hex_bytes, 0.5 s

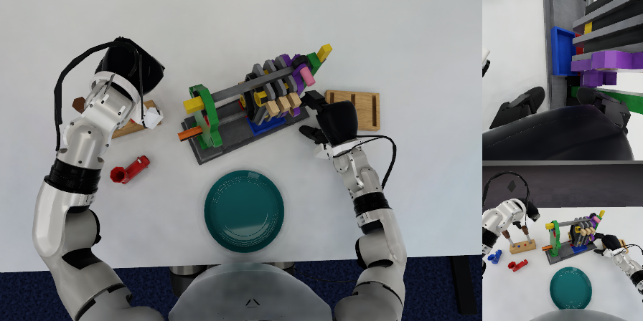R 144 649 235, -60 72 34, -28 -59 75, 44, tips -14 54 126, -15 107 124, -48 41 56. L -195 517 240, -45 88 14, 61 19 77, 45, tips 11 50 125, 12 104 133, 47 35 55. Camera 692, 1 98 20, 100 -1 0

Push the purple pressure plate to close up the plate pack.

87D80283180080080076780080080080080080080080080080080080080080080077F800800800800800800800800800
